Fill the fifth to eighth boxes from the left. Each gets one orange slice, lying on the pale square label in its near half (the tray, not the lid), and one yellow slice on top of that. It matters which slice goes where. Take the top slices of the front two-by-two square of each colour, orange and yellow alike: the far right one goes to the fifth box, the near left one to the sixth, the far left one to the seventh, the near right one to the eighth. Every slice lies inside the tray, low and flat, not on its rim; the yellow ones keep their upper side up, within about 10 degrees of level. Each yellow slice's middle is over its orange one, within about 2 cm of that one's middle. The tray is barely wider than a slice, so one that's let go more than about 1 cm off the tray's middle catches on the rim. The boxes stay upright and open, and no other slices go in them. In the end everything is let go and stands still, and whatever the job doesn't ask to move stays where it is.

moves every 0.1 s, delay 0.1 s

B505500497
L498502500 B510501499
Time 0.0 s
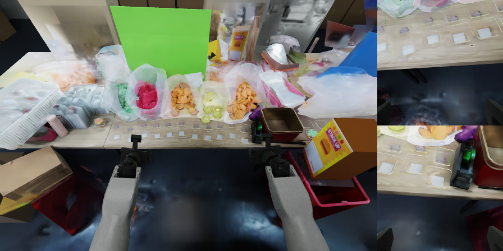C551 R590681363508561579599485501089e582650211 L439684361490563577599516500089e449650210 E500551

L498502500 B514501499
B518502500
B519502500
B519503500
B519503500
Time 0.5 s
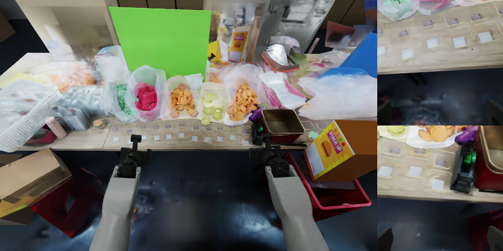C552 R591687359507561579599485502090e585656207 L440689356489563577599516501089e453656205 E500551

B519503500
B519503500
B520503500
B520503500
B520503500
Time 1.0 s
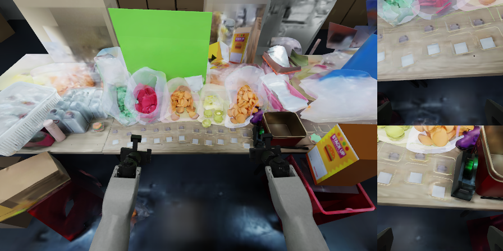C551 R591682362508561579599485502090e584651210 L440684359490563577599516500089e451651209 E500551

B520503500
B519503500
B519503500
B519503500
B519503500
